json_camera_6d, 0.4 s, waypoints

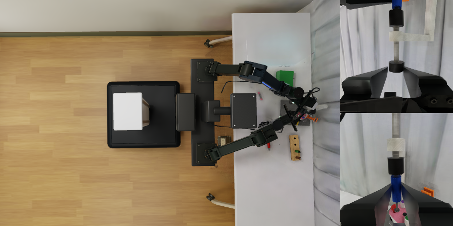R 782 -2 1839, 90 -42 -11, 42 91 -1, 17. L 784 -9 1714, 80 57 19, 58 -81 3, 30. Camera 1983, 2 -2 -100
{"right": {"position": [0.782, -0.002, 1.839], "rotation": [-0.104, 0.037, -0.994, 0.417, 0.909, -0.010], "gripper": 0.017}, "left": {"position": [0.784, -0.009, 1.714], "rotation": [-0.166, -0.087, 0.982, 0.579, -0.815, 0.026], "gripper": 0.030}}

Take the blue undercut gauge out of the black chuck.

{"right": {"position": [0.780, -0.001, 1.854], "rotation": [-0.061, 0.014, -0.998, 0.418, 0.909, -0.013], "gripper": 0.002}, "left": {"position": [0.784, -0.008, 1.712], "rotation": [-0.157, -0.089, 0.984, 0.582, -0.813, 0.020], "gripper": 0.016}}
